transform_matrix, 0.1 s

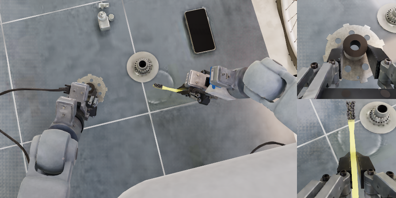R 341 -108 85, 24 56 -80, 93 -38 2, 9. L 397 143 111, 60 -27 -75, -42 -91 0, 31. Camera 111 40 1196, 20 -5 -98, -23 -97 0
right matrix: 0.290 0.926 0.241 0.341 0.742 -0.377 0.555 -0.108 0.605 0.018 -0.796 0.085; gripper: 0.009
left matrix: 0.685 -0.416 0.598 0.397 -0.315 -0.909 -0.272 0.143 0.657 -0.002 -0.754 0.111; gripper: 0.031

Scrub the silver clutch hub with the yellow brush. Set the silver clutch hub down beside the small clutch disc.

right matrix: 0.325 0.892 0.314 0.356 0.667 -0.451 0.593 -0.055 0.671 0.017 -0.741 0.092; gripper: 0.000
left matrix: 0.651 -0.487 0.582 0.416 -0.361 -0.874 -0.326 0.100 0.667 0.002 -0.745 0.141; gripper: 0.000
